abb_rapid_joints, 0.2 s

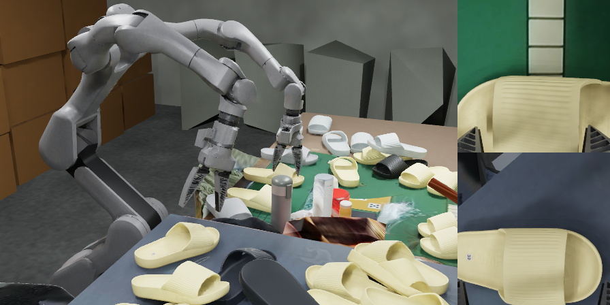R joints 74 -29 -163 -68 23 43 70, 484 -413 226, -21 -31 -93, 52 77 -38, 117. L joints -52 37 146 -68 -43 11 -54, 539 342 52, -6 -1 -100, -100 0 6, 92. Camera 1026 -1664 879, -32 88 -34, 94 34 0
T_ROB_R: MoveAbsJ [73.6,-28.9,-162.6,-68.2,23.2,43.1,70.1], vmax, fine, tool0;
T_ROB_R: g_MoveTo 116.7;
T_ROB_L: MoveAbsJ [-52.3,36.9,145.7,-68.4,-42.6,10.6,-54.0], vmax, fine, tool0;
T_ROB_L: g_MoveTo 91.6;

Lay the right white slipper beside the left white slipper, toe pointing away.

T_ROB_R: g_MoveTo 117.9;
T_ROB_L: g_MoveTo 93.1;
